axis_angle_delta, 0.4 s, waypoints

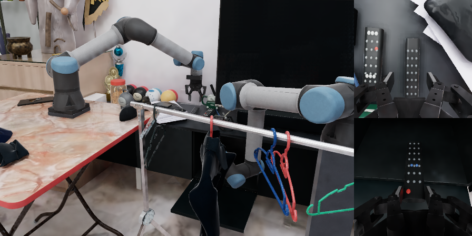R 361 -114 334, 68 0 -73, 0 -100 1, 38. L 684 173 657, -14 -1 -99, -7 100 0, 56. Camera -1228 -404 1229, 89 32 -33, 34 -94 0

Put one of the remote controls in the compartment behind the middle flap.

right position: 3.4 0.2 -1.9; rotation: 0.08 -0.85 -0.52 6.4; gripper: 0.0
left position: 0.1 0.3 -0.2; rotation: 0.98 0.21 0.06 0.2; gripper: 5.6
